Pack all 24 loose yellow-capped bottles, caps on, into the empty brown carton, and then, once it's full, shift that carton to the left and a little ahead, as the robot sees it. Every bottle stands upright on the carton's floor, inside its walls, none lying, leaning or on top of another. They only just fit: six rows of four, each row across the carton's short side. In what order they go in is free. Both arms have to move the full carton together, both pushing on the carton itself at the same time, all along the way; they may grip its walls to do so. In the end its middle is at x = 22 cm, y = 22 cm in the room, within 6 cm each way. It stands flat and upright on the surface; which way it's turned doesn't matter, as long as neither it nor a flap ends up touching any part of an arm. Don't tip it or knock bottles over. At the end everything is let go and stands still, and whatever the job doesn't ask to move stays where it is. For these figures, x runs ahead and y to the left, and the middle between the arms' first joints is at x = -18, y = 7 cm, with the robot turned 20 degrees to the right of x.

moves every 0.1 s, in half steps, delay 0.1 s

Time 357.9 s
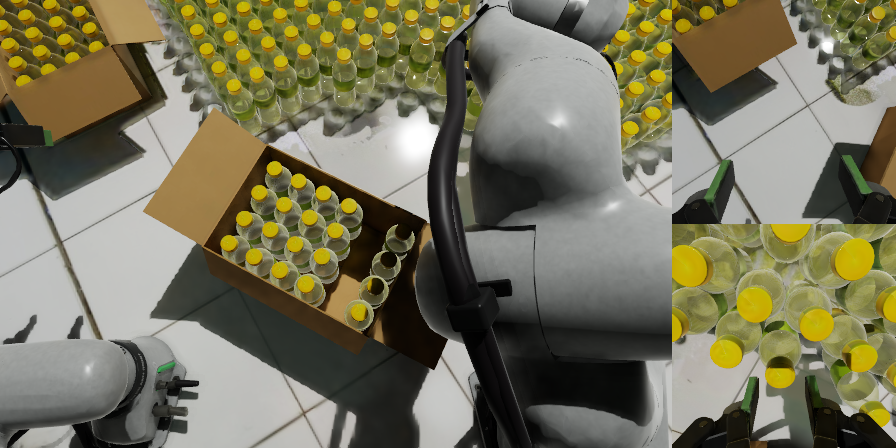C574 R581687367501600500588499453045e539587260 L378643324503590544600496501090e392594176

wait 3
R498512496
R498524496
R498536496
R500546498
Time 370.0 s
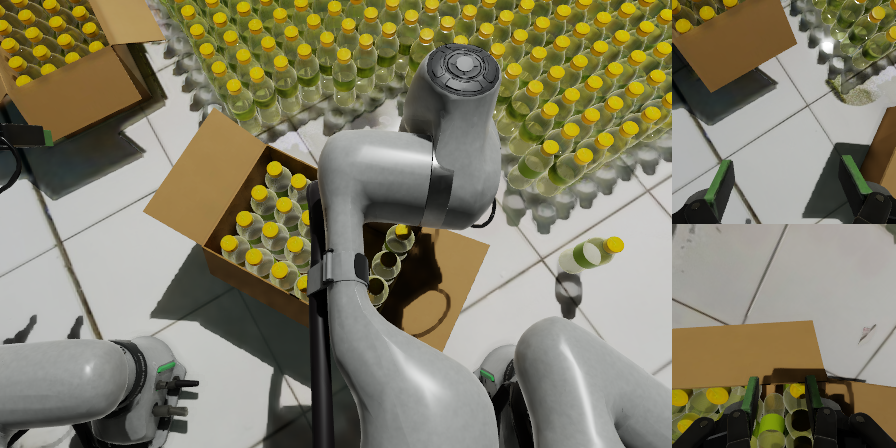C574 R528676315500600502586501449045e526605194 L378643324503590544600496501090e392594176

R602494652494490498500
R604494654494490500500
R606494656494490500500
R606498656494490500500
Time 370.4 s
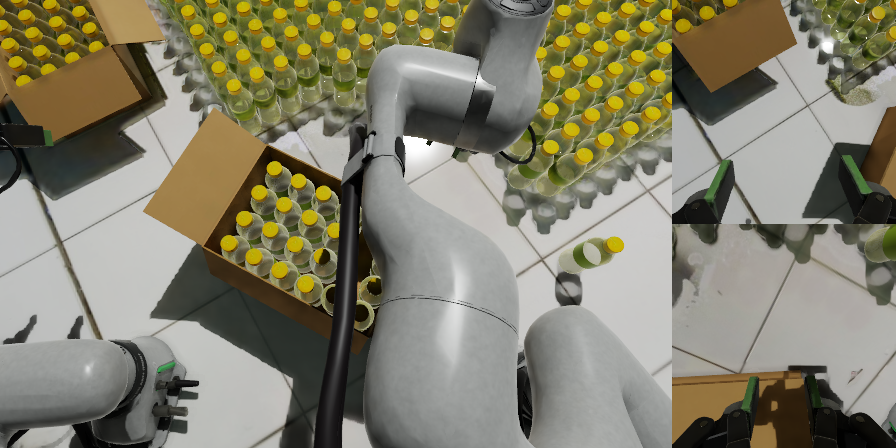C574 R546677340500600502586501449045e525594222 L378643324503590544600496501090e392594176

R606500656494490500500
R598504647494490500500
R593508639494492500500e563482662
R580516620496492498500e555498639
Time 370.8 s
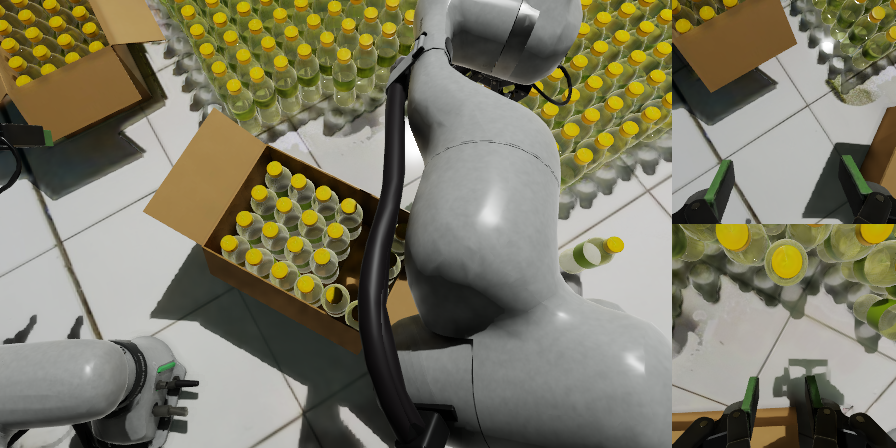C574 R562679362499600501586501449045e531589246 L378643324503590544600496501090e392594176

R571522604496490498500
R556530579496490496500
R547538559494490496500
R534538536494492494500
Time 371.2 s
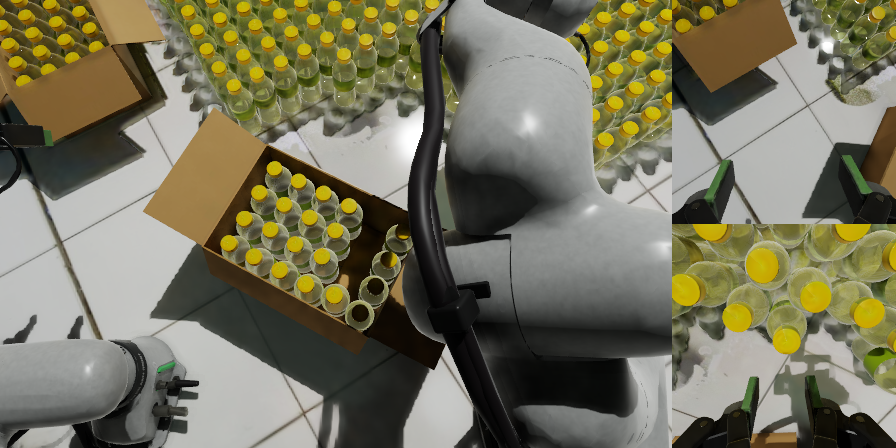C574 R569682374498600502586503449045e537589261 L378643324503590544600496501090e392594176

R525536521494492494500
R519526513496492494500
R518518509496492494500
R518514507496494494500
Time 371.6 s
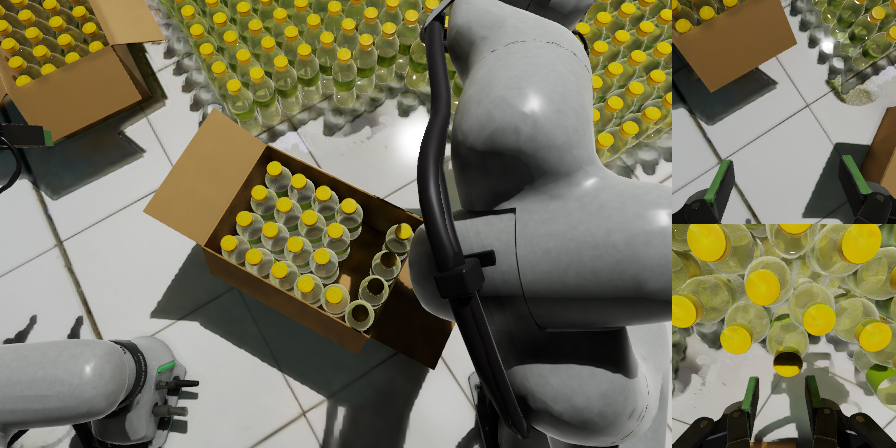C574 R571686377498600501587503450045e539590265 L378643324503590544600496501090e392594176

R520512505496494494500
R520512505496494494500
R520512505496494494500
R520512505496494494500
R520512505496494494500
R518512505496496494500
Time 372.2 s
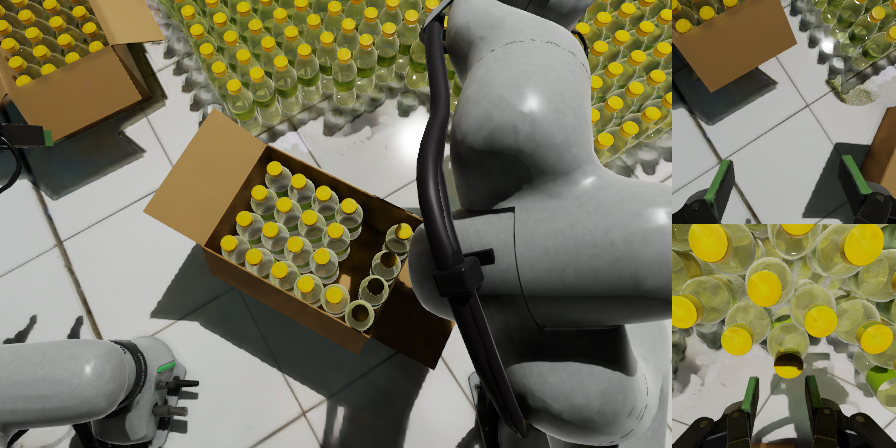C574 R571686378498600501587502451045e538591266 L378643324503590544600496501090e392594176

R512508503496498496500
R504504500
hold
R498498496
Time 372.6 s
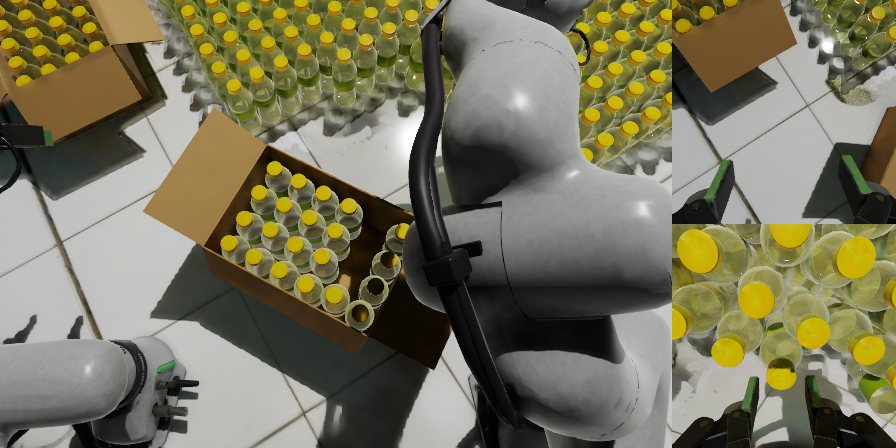C574 R573688378501600500588499452045e537593268 L378643324503590544600496501090e392594176

R496498496
R498498494
R496498494
R496498494
R496498494
R496498494
R496498494
R498498496
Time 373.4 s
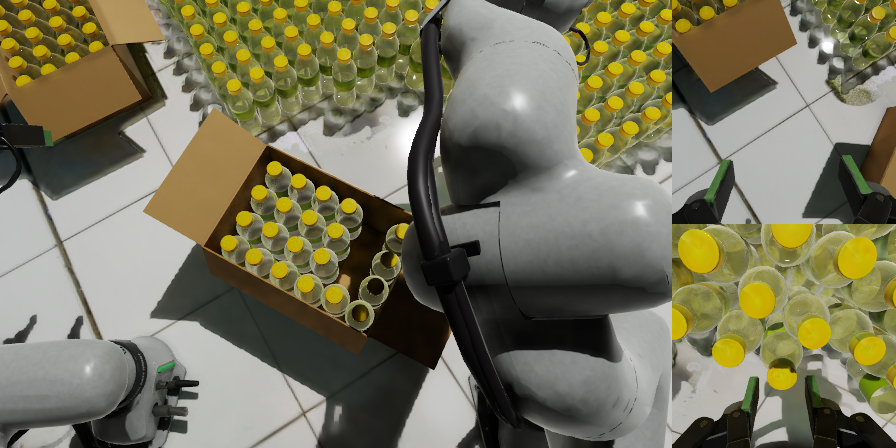C574 R573688378501600500588499452045e537593268 L378643324503590544600496501090e392594176

hold
hold
hold
hold
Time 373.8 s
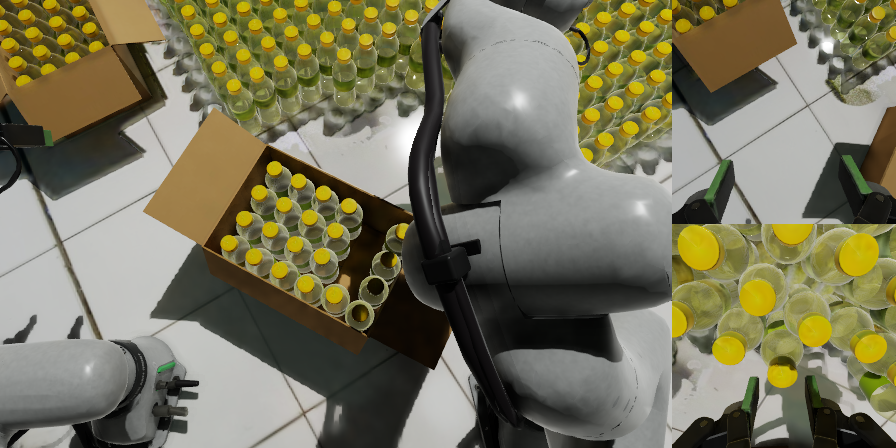C574 R573687378500600499588500452045e537593268 L378643324503590544600496501090e392594176

hold
R500510498
R502522498
R502536498
R502548498
R502548498
R504542500
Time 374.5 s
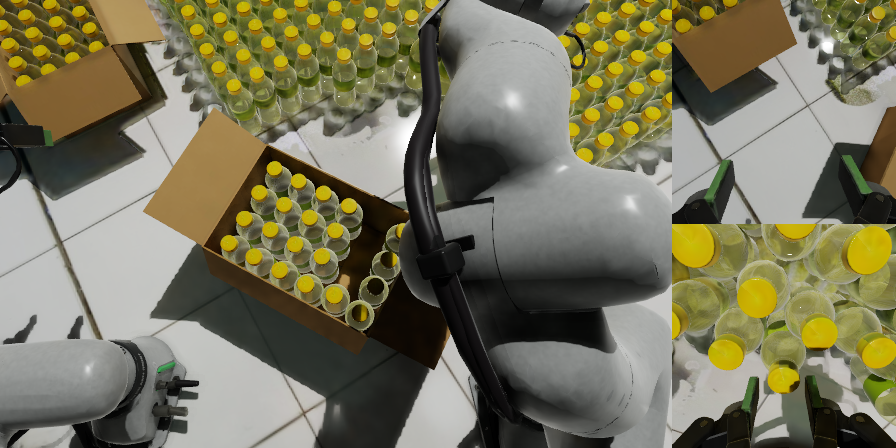C574 R572692378499600497588499452045e536594269 L378643324503590544600496501090e392594176

R506528502
R506516502506500498500
R504508504506500498500
R502506502
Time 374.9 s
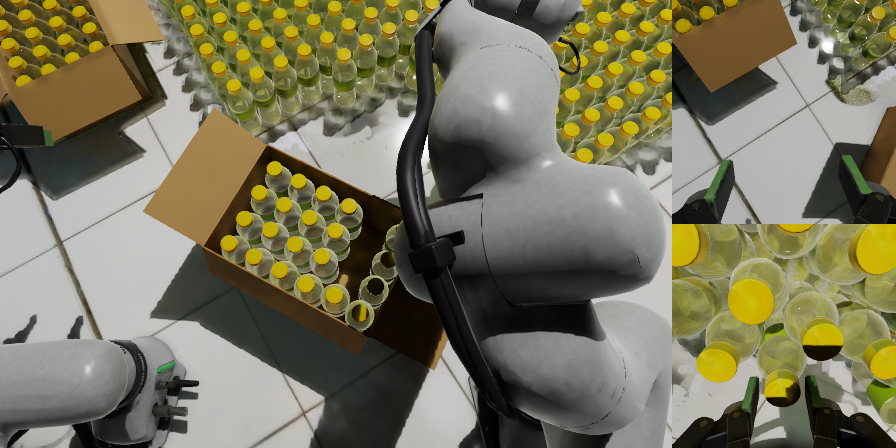C574 R573695377500600497588499452045e535596270 L378643324503590544600496501090e392594176

R502506502
R502506502
R502506502
R502506502
R502506502
R500506500
R496504498
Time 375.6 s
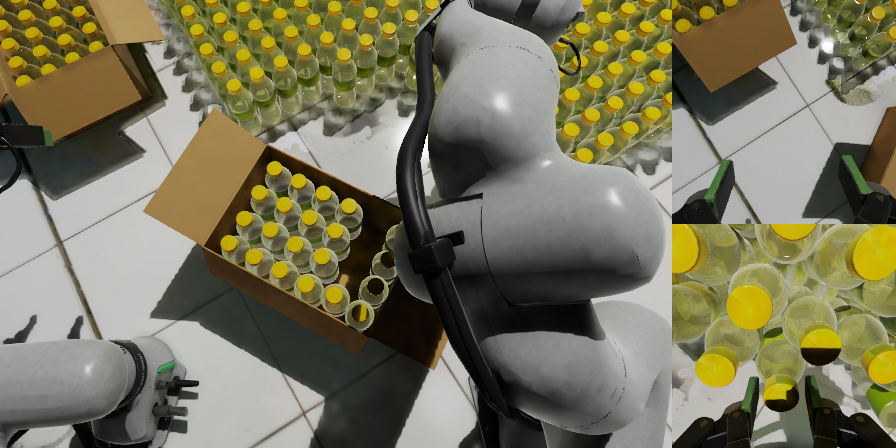C574 R574696378501600499588499452045e535596270 L378643324503590544600496501090e392594176

R494500496
R494498496
R494496498
R496494498
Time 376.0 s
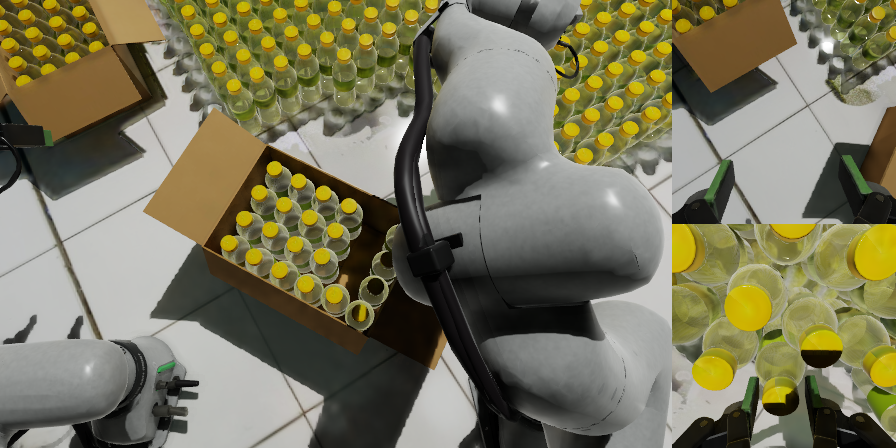C574 R573696378501600499588498452045e535596270 L378643324503590544600496501090e392594176

R496494498
R496494498
R496494498
R498494498
R498496498
R498496498
hold
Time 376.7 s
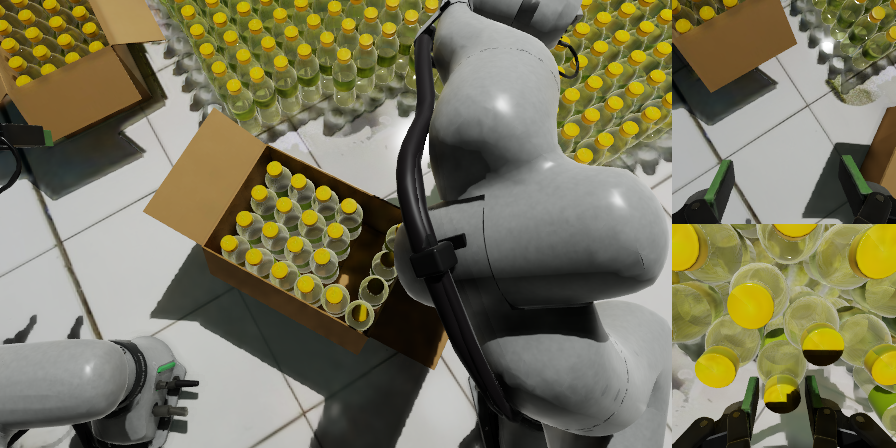C574 R573696378500600500588500452045e535595270 L378643324503590544600496501090e392594176

hold
hold
hold
R502498498500500500460
R502498498500500500460
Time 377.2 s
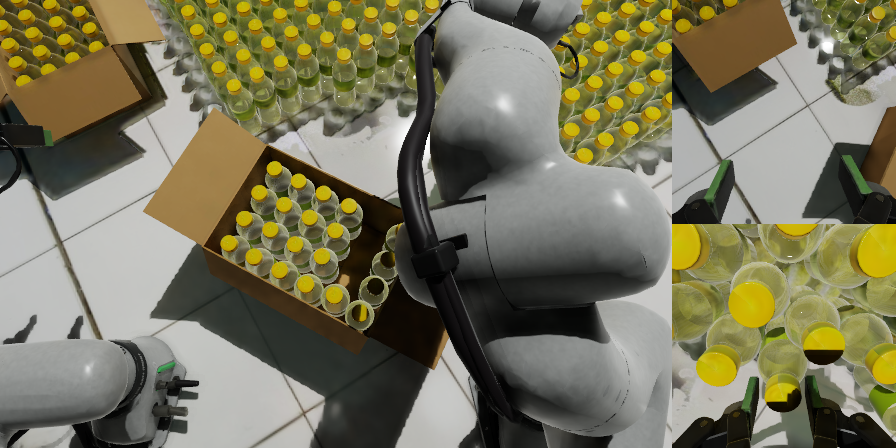C574 R573696378500600500588500452042e536595270 L378643324503590544600496501090e392594176

R502498498500500500460
R502496500500500498467
R502482500500500498470
R502466500500500498470
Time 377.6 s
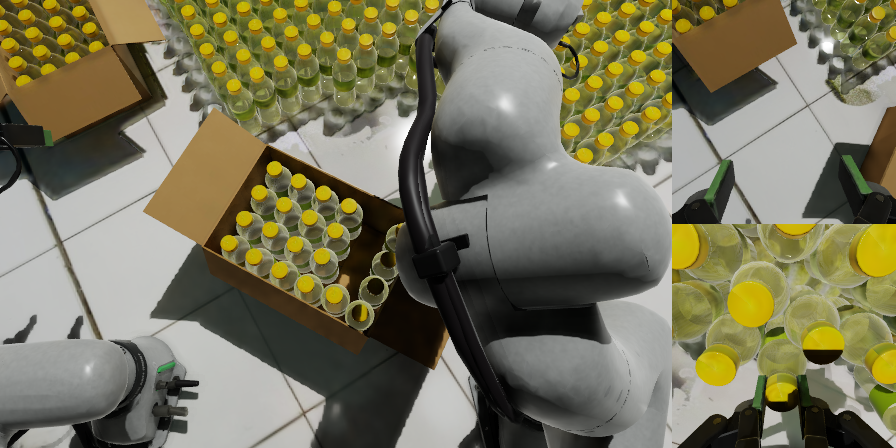C574 R573696378500600500588500452030e536595269 L378643324503590544600496501090e392594176

R502428498500500498470
R502394498
R495354490
R489324483
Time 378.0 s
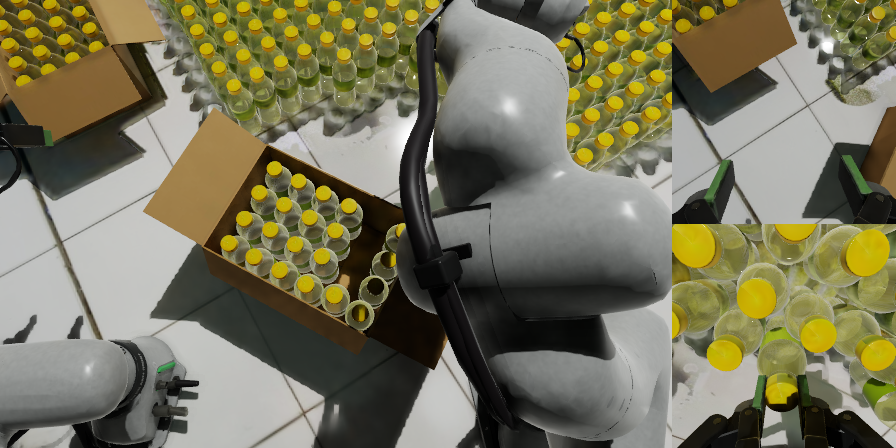C574 R573688378501600501589500454030e536593266 L378643324503590544600496501090e392594176

R476310469
R462306456
R442322431496504500490
R429336414494504500490
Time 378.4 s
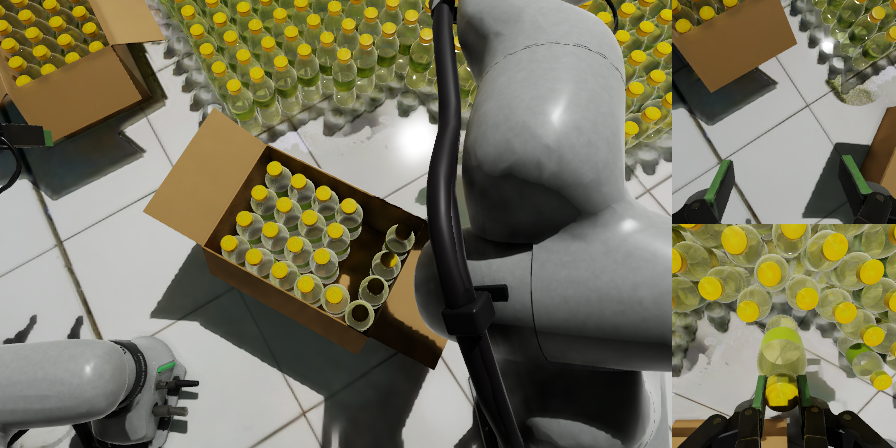C574 R569663374500600502589501454030e539586257 L378643324503590544600496501090e392594176

R412364393494504498490
R402386379496506496490
R397416366498506492490
R398438356499506490490
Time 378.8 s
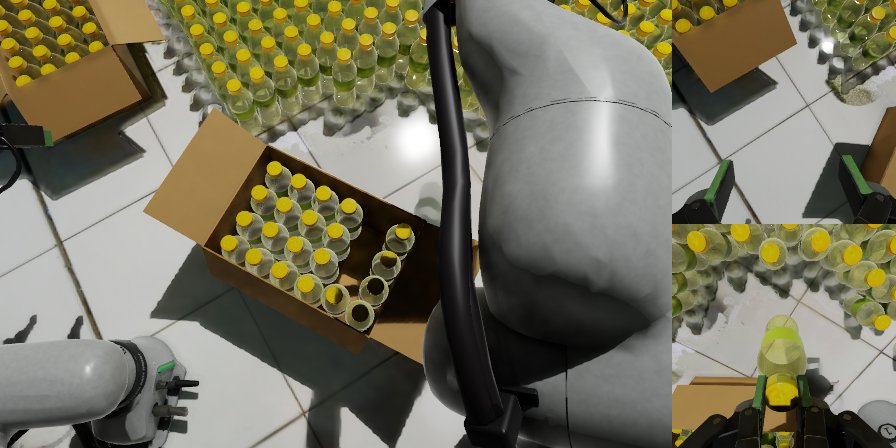C574 R553643357495600499589504455030e538583239 L378643324503590544600496501090e392594176

R396460352501508488490
R394472350503508488490
R394478352505508490490
R394480352507508490490
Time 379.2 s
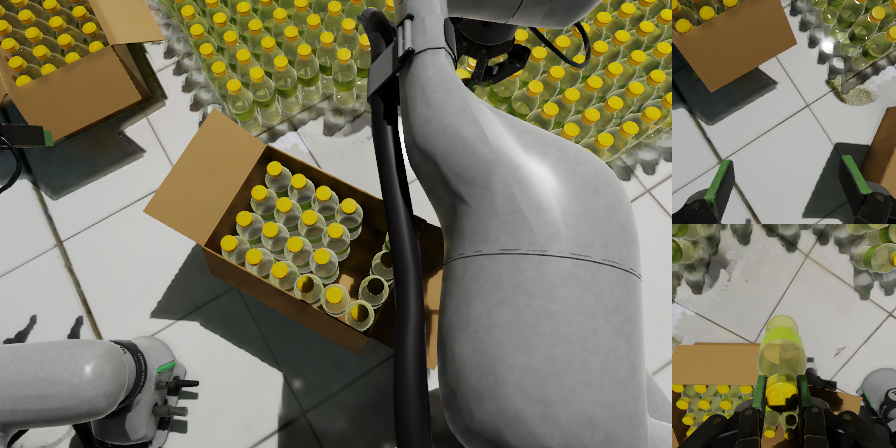C574 R535641336497600496590501456030e533587220 L378643324503590544600496501090e392594176

R401482361509510490490e465576364
R409482369508510492490e479574375
R420484384506508494490
R431486398506508496490
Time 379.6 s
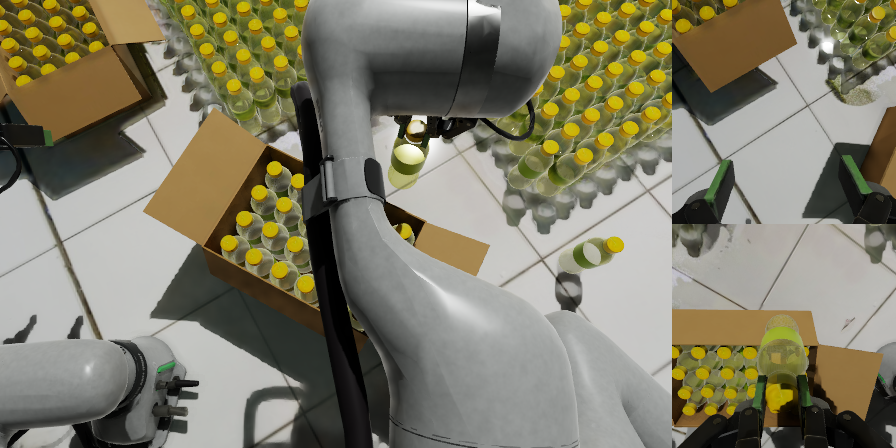C574 R520641316499600497590500456030e531594203 L378643324503590544600496501090e392594176

R446490419504508496490
R456494432504510496490
R471498450504508498490
R480500465504508498490
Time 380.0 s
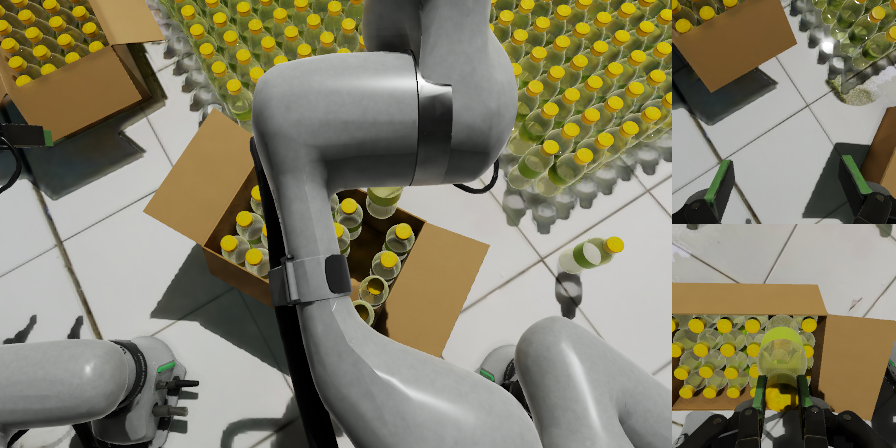C574 R513642307500600498590499456030e531599195 L378643324503590544600496501090e392594176

R489496477504508498490
R495490486504508498490
R495486490504508498490
R493482490504506498490
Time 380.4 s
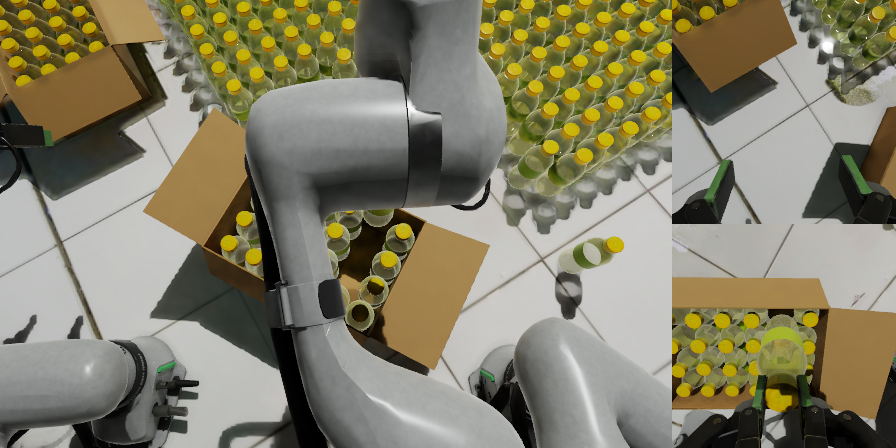C574 R512644304500600498589499455030e531601192 L378643324503590544600496501090e392594176

R492482492504506498490
R492482492504506498490
R492482492504506498490
R492482492504506498490
R492480492504506498490
R492482492502506498490
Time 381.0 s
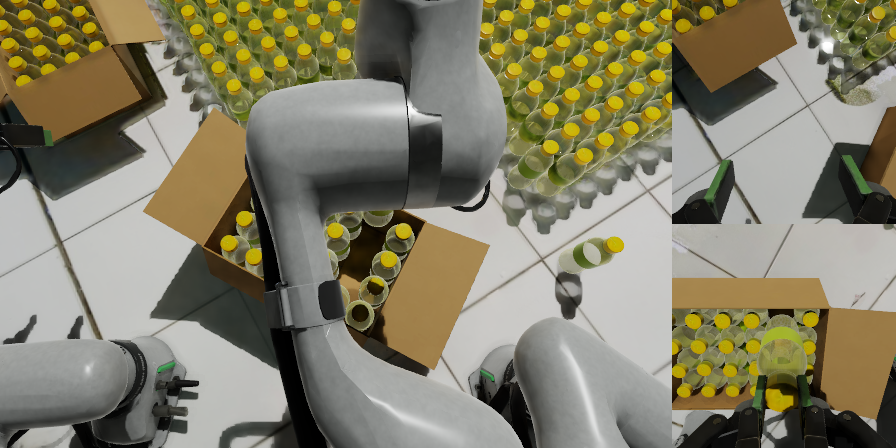C574 R511644304500600499589500454030e531602191 L378643324503590544600496501090e392594176

R494484492
R494486494
R496486496
R496486496
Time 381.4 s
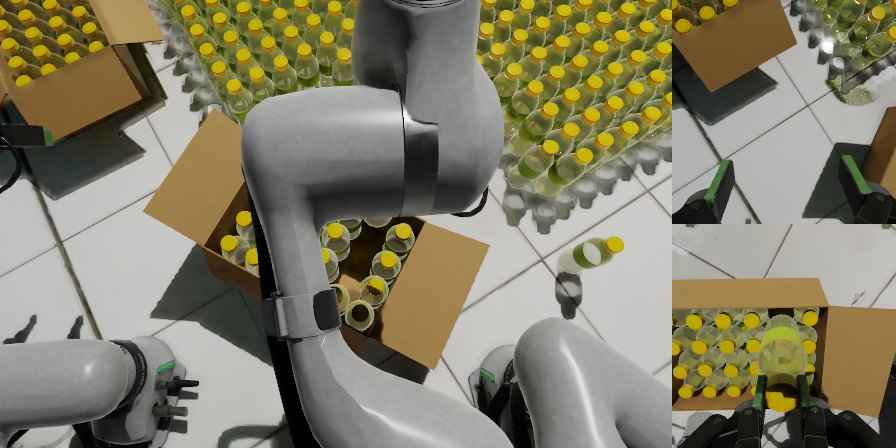C574 R511644304500600500589500453030e530603191 L378643324503590544600496501090e392594176

R496486496
R496488496
R496488498
R498492500
R500494502
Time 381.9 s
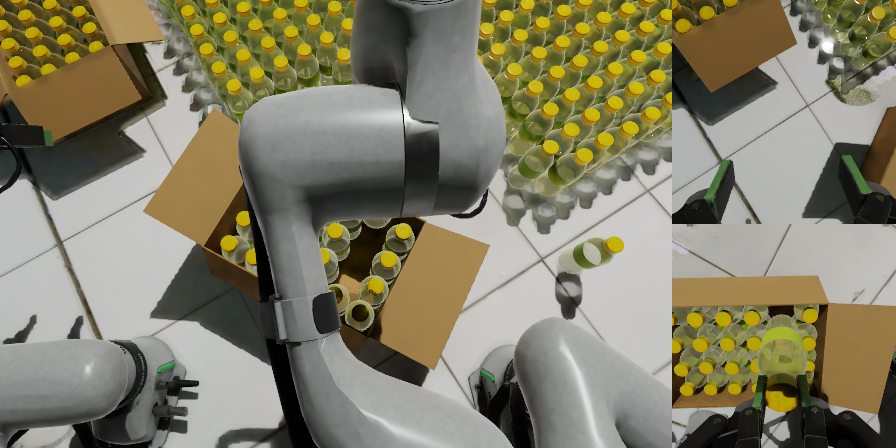C574 R511642303500600499588500453030e530603191 L378643324503590544600496501090e392594176

R500496502
R500496502
R500496502
R500496502
R500496502
R502498504
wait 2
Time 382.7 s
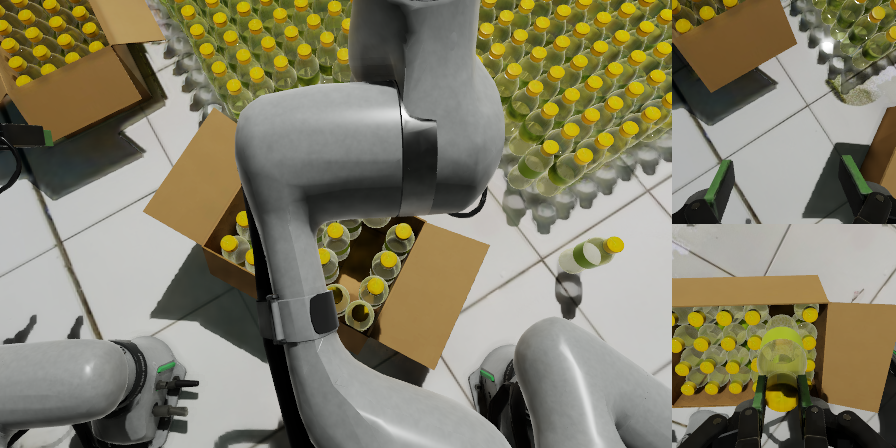C574 R511642303500600499588500453030e530603191 L378643324503590544600496501090e392594176

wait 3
R500518500
R500534500
R500562502
R504586504
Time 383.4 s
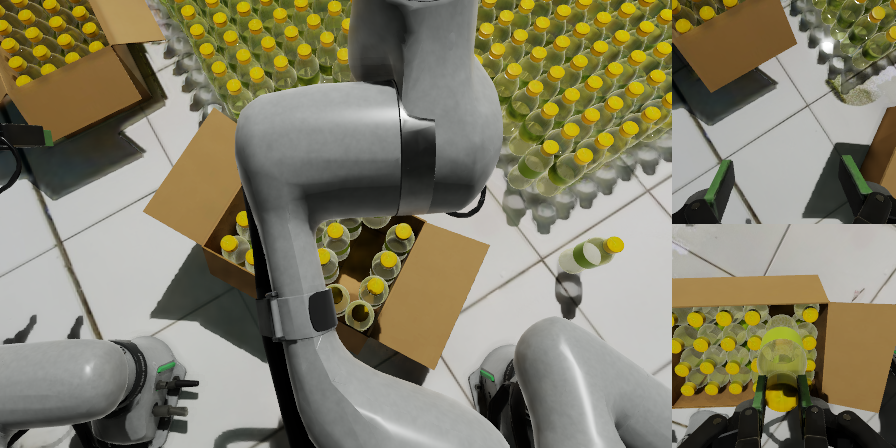C574 R510644303500600498588499452030e529604191 L378643324503590544600496501090e392594176

R509602513
R515608519506498498490
R517610521508496498490
R517608519508496498490
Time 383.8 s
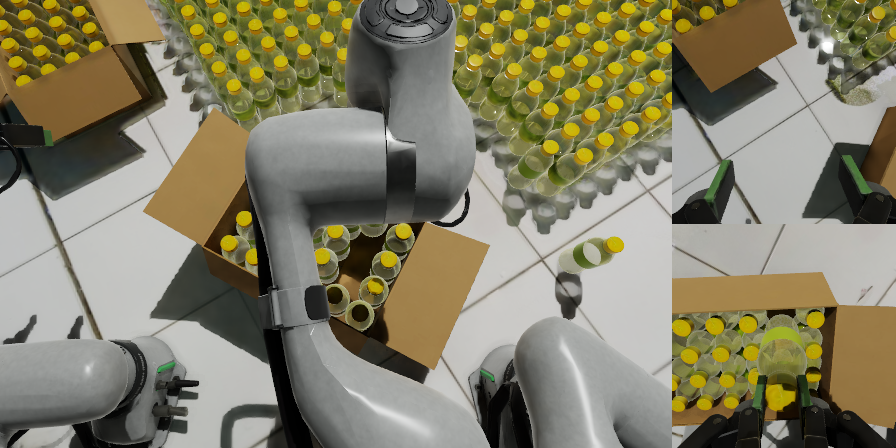C574 R510658304500600497587498451030e527607190 L378643324503590544600496501090e392594176

R515608513506496498490e501518482
R514606509506496500490e503516480
R512606505506494500490
R510606503506494500490
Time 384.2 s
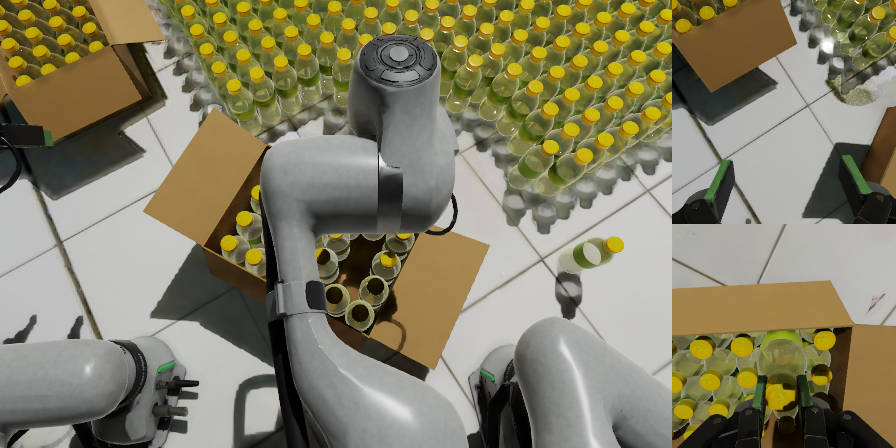C574 R511673305500600497587498450030e525610190 L378643324503590544600496501090e392594176

R510598501506494500490
R510590501508494500490
R510574501508494500490
R510562501508494498490
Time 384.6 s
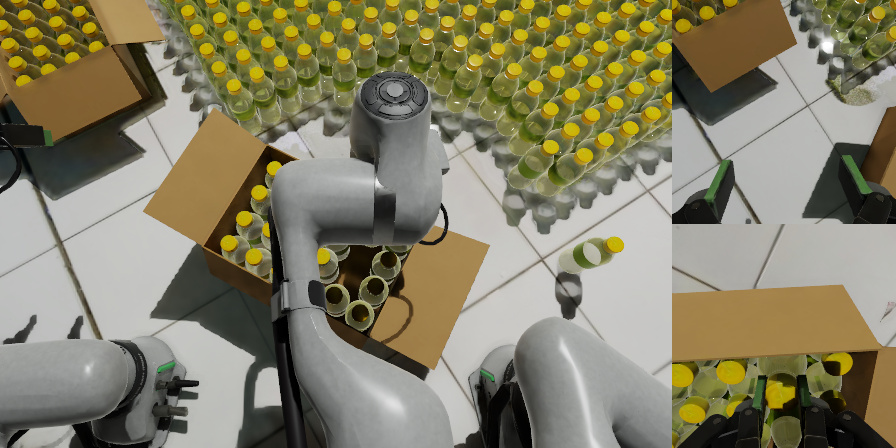C574 R511685305500600496587498450030e524612189 L378643324503590544600496501090e392594176

R508548500508494498490
R508540500506494498490e509498488
R508534500506494500490e511496489
R508530502506494500490
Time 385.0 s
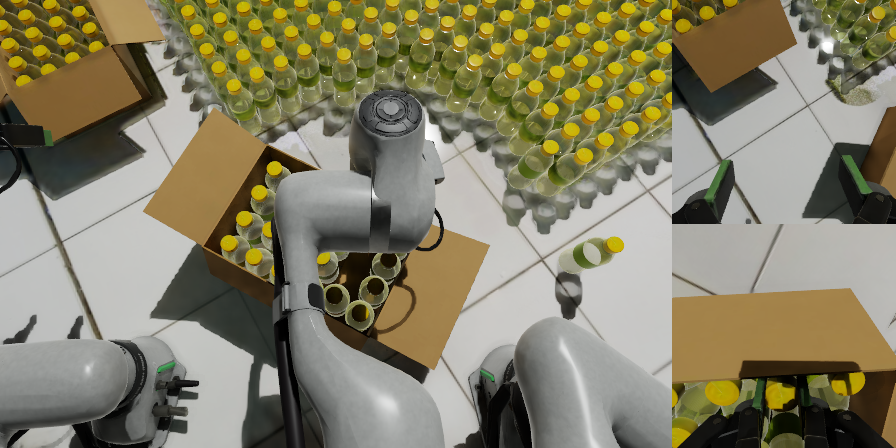C574 R511692305501600497587498450030e524614189 L378643324503590544600496501090e392594176

R508524500506494500490
R508518500506494500490
R506512500506494500490
R506510500504494500490
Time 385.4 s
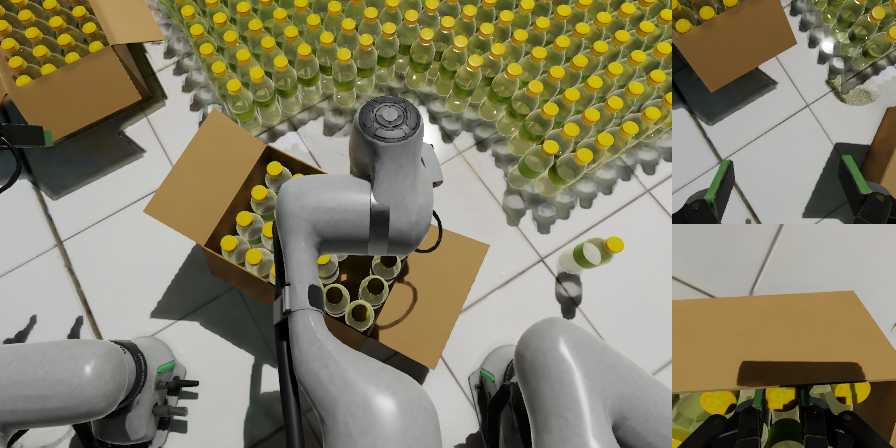C574 R511694305501600498587498450030e523614189 L378643324503590544600496501090e392594176

R506510500504494500490
R506510500504494500490
R506510500504494500490
R506510500504494500490
R506510500504494500490
R506506500
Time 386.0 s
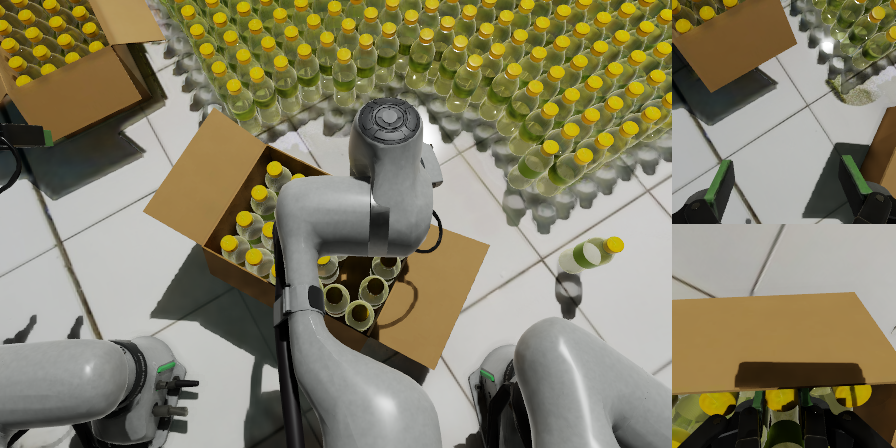C574 R511694305501600498588498452030e524614189 L378643324503590544600496501090e392594176

R506504500
R506504500
R506504500502500502515
R506502500502500502515
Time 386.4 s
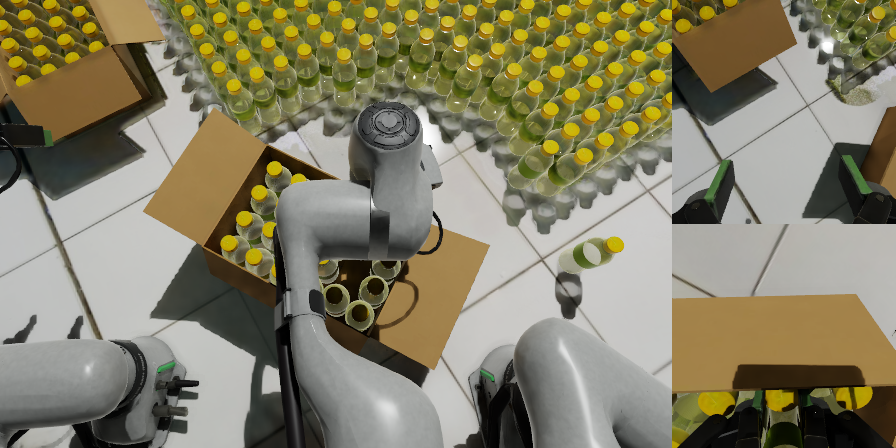C574 R511694305501600499588499453030e524614188 L378643324503590544600496501090e392594176

R506484500500500500515
R504466496498500500509
R506426494
R511392491
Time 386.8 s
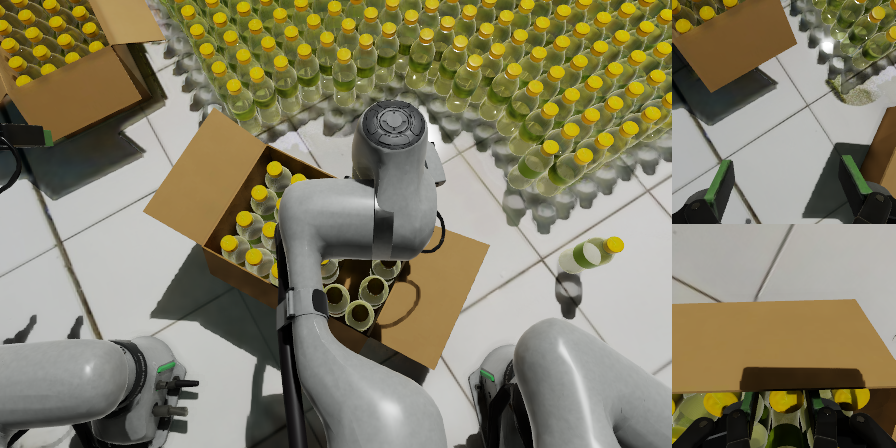C574 R512691308500600502588501453045e525613188 L378643324503590544600496501090e392594176

R554394505494500500500
R597412521492500500500
R638450537490500499500
R662480547488500499500
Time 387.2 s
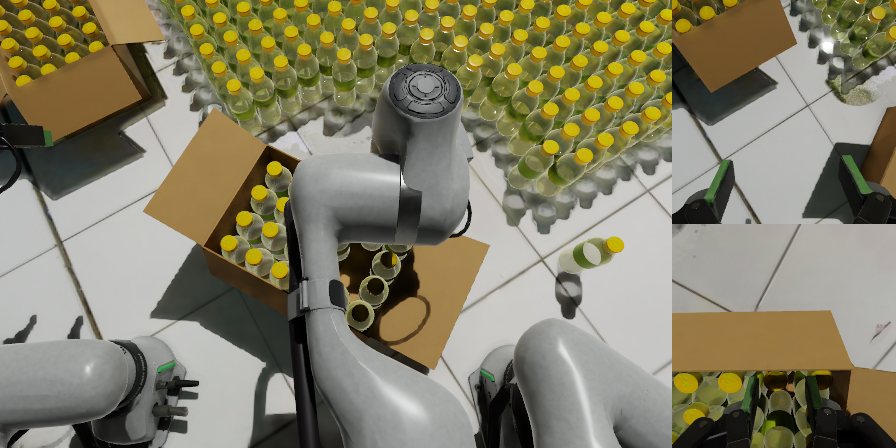C574 R522676312500600505588502453045e526609191 L378643324503590544600496501090e392594176

R673498551488500499500e497432592
R675504555490500499500e505424600
R669504557492500500500
R665504557492500502500
